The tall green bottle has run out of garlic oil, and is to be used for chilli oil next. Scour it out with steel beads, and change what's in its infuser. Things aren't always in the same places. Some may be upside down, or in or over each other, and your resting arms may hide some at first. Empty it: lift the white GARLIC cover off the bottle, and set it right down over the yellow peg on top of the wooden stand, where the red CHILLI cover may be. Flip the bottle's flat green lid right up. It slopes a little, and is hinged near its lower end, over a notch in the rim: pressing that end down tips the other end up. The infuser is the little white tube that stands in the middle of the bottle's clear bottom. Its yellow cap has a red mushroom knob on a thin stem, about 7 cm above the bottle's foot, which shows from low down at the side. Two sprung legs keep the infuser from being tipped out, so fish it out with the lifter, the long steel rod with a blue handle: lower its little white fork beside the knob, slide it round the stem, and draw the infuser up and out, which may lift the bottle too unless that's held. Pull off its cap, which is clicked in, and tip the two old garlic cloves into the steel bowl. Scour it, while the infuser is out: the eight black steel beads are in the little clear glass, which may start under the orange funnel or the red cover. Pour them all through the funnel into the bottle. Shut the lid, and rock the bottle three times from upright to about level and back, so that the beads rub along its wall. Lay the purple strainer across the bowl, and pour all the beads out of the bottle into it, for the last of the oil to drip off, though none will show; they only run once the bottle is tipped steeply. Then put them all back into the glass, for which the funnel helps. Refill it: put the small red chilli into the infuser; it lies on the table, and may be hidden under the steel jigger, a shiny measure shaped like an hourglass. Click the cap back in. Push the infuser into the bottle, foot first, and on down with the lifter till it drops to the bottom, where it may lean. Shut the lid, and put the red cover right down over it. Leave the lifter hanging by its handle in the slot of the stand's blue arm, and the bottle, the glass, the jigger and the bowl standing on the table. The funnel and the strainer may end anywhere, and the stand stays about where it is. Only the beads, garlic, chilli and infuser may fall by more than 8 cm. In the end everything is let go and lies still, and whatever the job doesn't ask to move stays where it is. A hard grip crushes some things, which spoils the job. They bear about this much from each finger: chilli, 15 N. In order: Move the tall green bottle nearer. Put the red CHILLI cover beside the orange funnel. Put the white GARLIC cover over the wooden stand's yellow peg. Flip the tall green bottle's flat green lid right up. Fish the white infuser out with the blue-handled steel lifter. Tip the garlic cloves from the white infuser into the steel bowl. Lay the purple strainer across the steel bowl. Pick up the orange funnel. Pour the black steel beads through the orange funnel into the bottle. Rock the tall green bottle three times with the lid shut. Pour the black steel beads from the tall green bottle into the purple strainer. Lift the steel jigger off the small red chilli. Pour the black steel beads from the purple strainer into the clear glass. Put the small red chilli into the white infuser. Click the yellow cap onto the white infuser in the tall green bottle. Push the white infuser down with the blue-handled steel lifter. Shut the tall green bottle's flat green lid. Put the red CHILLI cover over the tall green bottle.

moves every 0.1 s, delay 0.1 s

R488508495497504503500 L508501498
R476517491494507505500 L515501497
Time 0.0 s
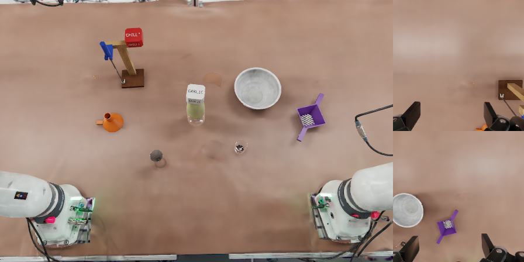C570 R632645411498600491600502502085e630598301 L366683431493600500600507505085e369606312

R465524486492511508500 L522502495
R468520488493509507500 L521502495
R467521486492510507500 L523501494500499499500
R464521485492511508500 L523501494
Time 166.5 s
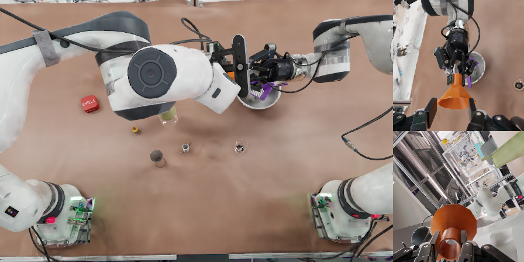C570 R525677360407474473493583445030e620602310 L516652345540578548512548413045e379595270

L498500499
L496499498
L496500498
L496499498
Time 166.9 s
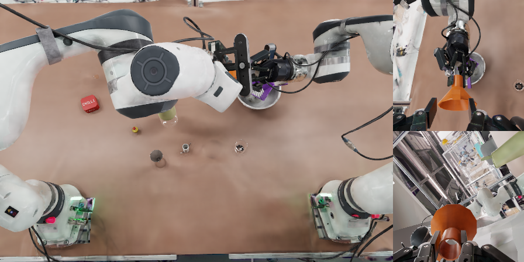C570 R525677360407474473493583445030e620602310 L516653345540578548512547413045e380595271

L496499499
L497499499
L497499499
L497498499
L502507504
L506514507
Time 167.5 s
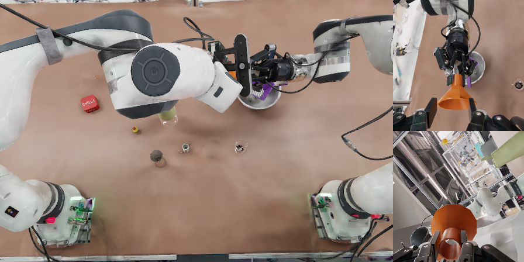C570 R525677360407474473492583445030e620602310 L516653346540578548512548413045e380595271

L509520510
L510521508
L512522508498501499500
L514520508497502498500
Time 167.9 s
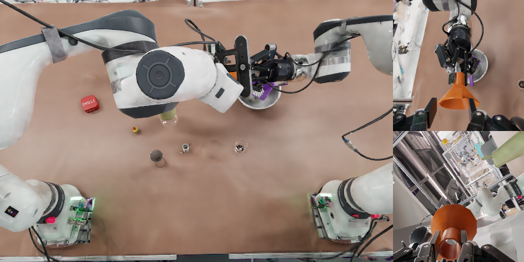C570 R525676360407474473493584446030e620601309 L516656348538578550513549414045e381596273

L515517508498502497500
L515515508498502497500
L514514508498502497500
L513511507499502498500
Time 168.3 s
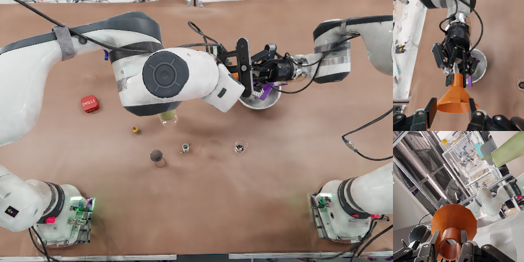C570 R525677359407474473493584446030e620601309 L518660349538578549513548413045e383596275

L513510507499502498500
L513510507499502497500
L514509507498502497500
L513508506498502497500
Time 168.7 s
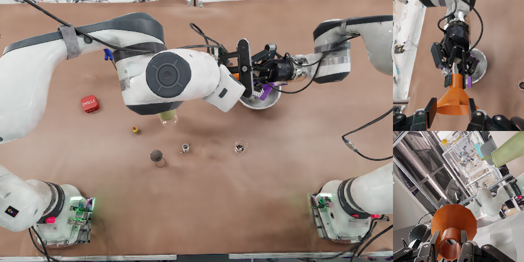C570 R525677360407474473493584446030e620601309 L519662350538578549513548413045e383596277

L512506505499501498500
L511504505
L511503504499501498500
L511504503498502498500
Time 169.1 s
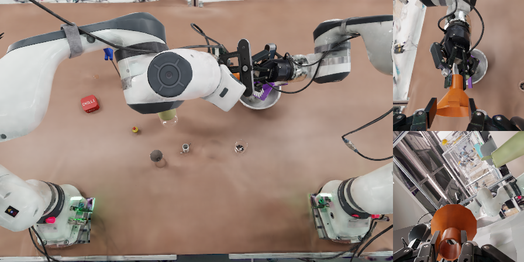C570 R525677360407474473493584446030e620601309 L519662351538578549513548413045e384597278

L510504502499502498500
L507504502
L504502501
hold
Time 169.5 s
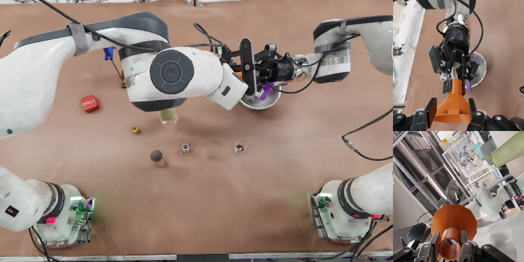C570 R525677360407474473493584446030e620601309 L522664351541578547513546412045e385597280

L499498500
L498497500
L498498500
L497499500
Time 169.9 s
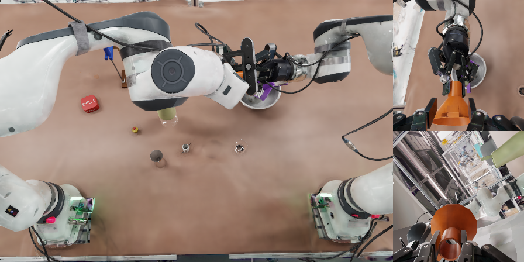C570 R525677360407474473493584446030e620601309 L522663351541578547513546412045e386597280

L497499500
L497499500
L497499500
L497499500
L497499500
L497499499500500500460
L497499499500500500460
L497500499500500500460
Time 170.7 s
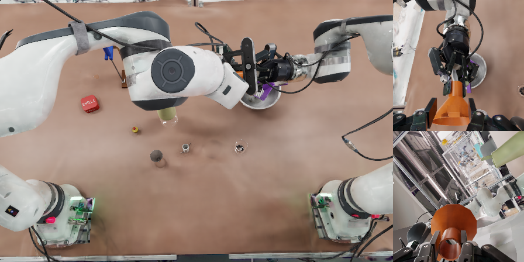C570 R525677360407474473493584446030e620601309 L522663351541578547513547412030e385597280

L498501499500500500470
L498501499500500500485
L498501499500500500485
L498501499500500500485
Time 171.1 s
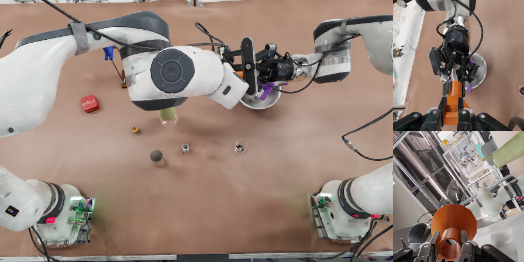C570 R525676360407474473492583445030e620601309 L522663351541578547512547413016e385597280

L498501499
L498501500
L498501500
L498501500
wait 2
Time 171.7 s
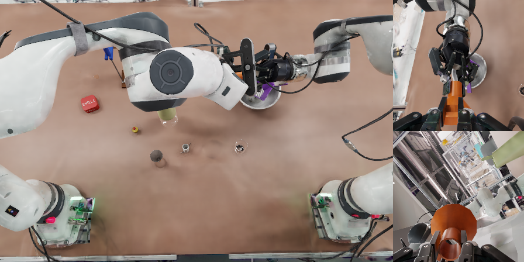C570 R525676360407474473493583445030e620601309 L522663351541578548512547413016e385597280

hold
hold
R501501500500499500529
R501501500500499500529
R501501500500499500529
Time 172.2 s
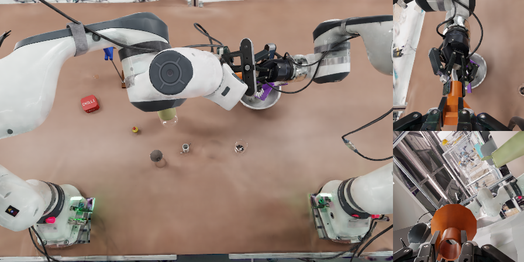C570 R525676360407474473493583445037e620601309 L521663351541578548512547413016e385597280

R501501500500499500521
R501500501500500500508 L502499499
L503498498
L504499498
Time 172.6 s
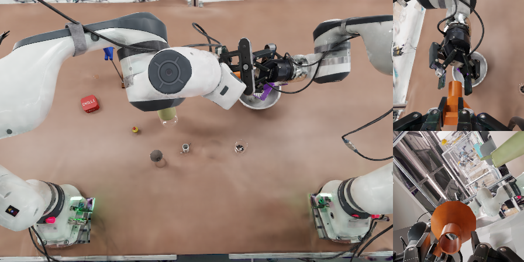C570 R525677359407475473493584445058e620601309 L521663352541578548513547413016e385597279

L504499498
L504499498
L504499498
L503499499
L503499499
R502512508 L503499500
R505526515 L502499501
